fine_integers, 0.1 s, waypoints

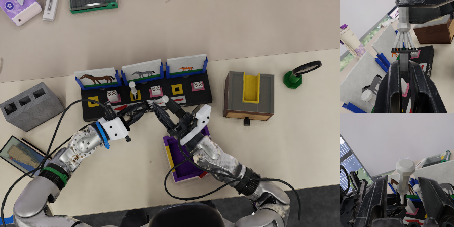R 320 13 189, 79 59 18, 59 -63 -51, 34. L 327 57 148, 48 -87 -10, -80 -39 -45, 9. Camera 70 17 958, 28 -3 -96, -11 -99 0
32046,1322,18859,-15960,-824,-15900,3421,32747,5699,14760,14892,-14423,18031,873

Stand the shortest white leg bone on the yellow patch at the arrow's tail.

32198,1495,18797,-15981,-781,-15840,3109,32753,5709,14758,14938,-14415,17989,0
